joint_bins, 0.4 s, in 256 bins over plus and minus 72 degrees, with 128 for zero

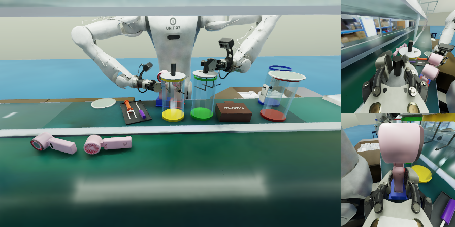R joints -22 -19 -42 -119 -59 4 -41, 175 -66 122, 24 97 -7, 97 -24 1, 30. L joints 155 8 -110 -125 39 -3 53, 303 152 279, 50 -86 14, -87 -50 0, 24. Camera 1059 6 441, -87 -2 -50, -2 100 -1

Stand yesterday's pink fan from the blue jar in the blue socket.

126 127 128 131 128 128 122 0 131 132 128 130 126 131 133 0
